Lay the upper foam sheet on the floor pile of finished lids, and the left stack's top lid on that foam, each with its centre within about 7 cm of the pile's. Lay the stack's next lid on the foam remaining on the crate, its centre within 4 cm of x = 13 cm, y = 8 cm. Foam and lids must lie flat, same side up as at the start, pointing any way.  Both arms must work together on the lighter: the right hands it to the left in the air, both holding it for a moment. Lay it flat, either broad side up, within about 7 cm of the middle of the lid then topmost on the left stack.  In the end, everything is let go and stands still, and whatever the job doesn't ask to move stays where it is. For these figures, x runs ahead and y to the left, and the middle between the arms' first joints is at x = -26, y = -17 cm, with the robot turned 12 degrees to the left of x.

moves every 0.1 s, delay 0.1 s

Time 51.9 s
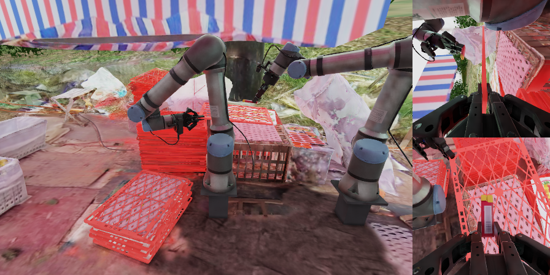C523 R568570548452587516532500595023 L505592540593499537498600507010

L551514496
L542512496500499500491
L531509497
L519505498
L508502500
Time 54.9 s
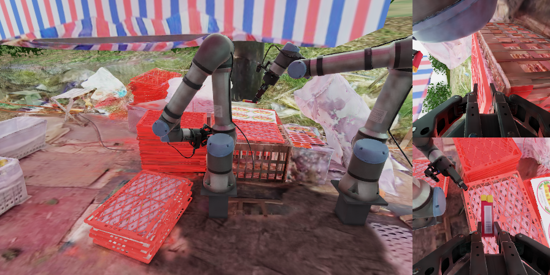C523 R568570548452587516532500595023 L520618543589521540478598498028

L490500495498500504500
L485501493
L484500493500500501500
L484500493
L486500494
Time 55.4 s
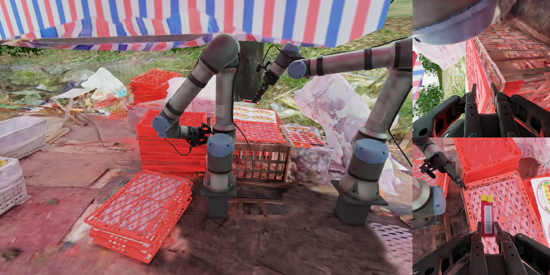C523 R568570548452587516532500595023 L515618541588525540474597496028

L489495496499500501510
L492489497499500501510
L493485497500500501509
L493485497
L493485497
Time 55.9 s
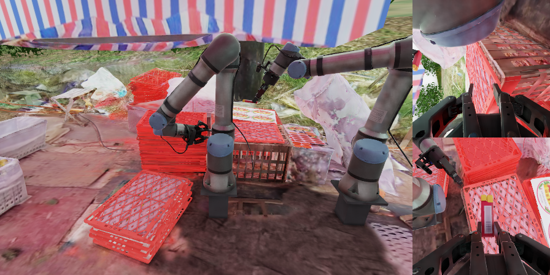C523 R568570548452587516532500595023 L511614539588526540474596496038

L493485497
L494484497500500500507
L496484498500500500507
L496483499500500500506
L497485499
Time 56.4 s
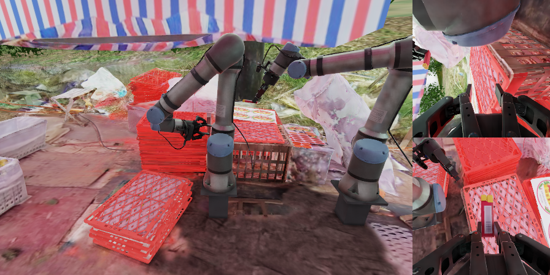C523 R568570548452587516532500595023 L509607538588526540474596496045

L497491499
L499497499
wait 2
L500499500501502502500
L502497502504507506500
L506494506509515512500
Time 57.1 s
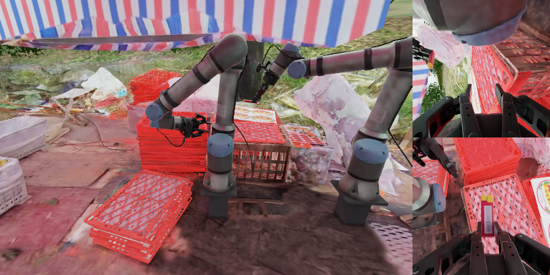C523 R568570548452587516532500595023 L508604538588526539472596497045

L511490510515522518500
L516484515520529522500
L522478519525536524500
L529471523529541524500
L537465524532545522500
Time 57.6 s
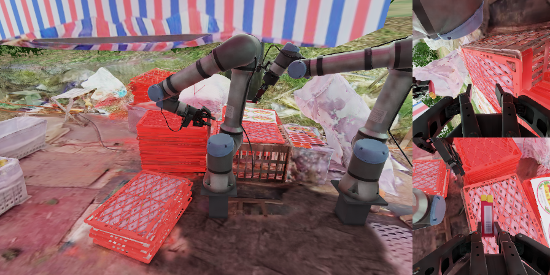C523 R568570548452587516532500595023 L516596545587549508453575546045

L545459524534547520500
L552454521535549518500
L557451517535548515500
L558451511533545511500
L556454505529541508500
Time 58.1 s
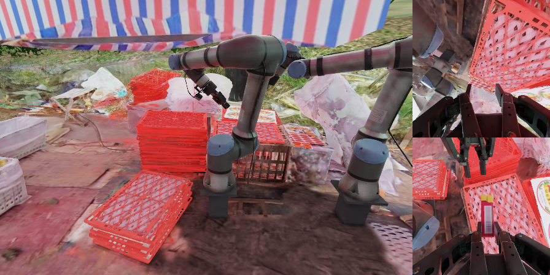C523 R568570548452587516532500595023 L536578553568572485490530595045

L549460500524535506500
L539468498518527504500
L524480498511517502500
L511491499505507501500
L502498499
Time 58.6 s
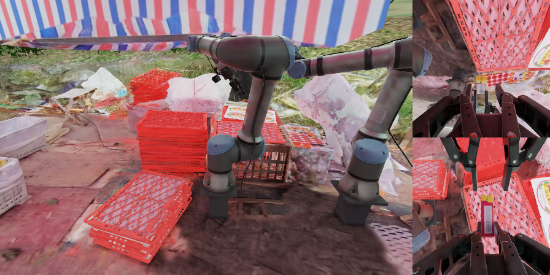C523 R568570548452587516532500595023 L555563553555582481533500595045

hold
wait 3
L502503499
L503505498
L504506498
L504505498
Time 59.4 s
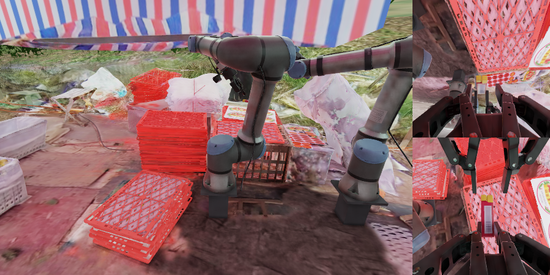C523 R568570548452587516532500595023 L555564553554582481532500595045

L504505498
L504504498
L504504499
L503502500
L502503500
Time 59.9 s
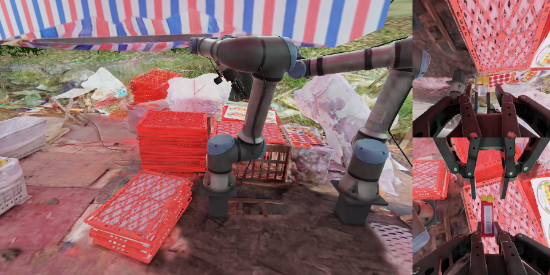C523 R568570548452587516532500595023 L557566552554582481532500595045

L502502499
L503503499
L503502499
L502502499
L502502499
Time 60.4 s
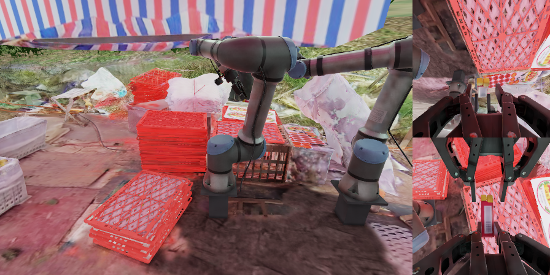C523 R568570548452587516532500595023 L557567551554582481532500595045

L502502499
L503502500
L502502500
L502502500
L502502499
